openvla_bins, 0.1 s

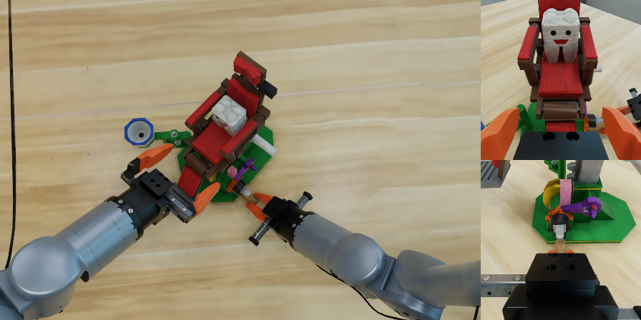R 25 74 746, -58 -28 76, 65 -73 23, 14. L -73 12 621, 58 -48 66, 75 62 -21, 85. Camera 756, 0 -30 -95

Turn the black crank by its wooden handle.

127 129 128 128 128 128 32 128 128 128 128 128 128 242
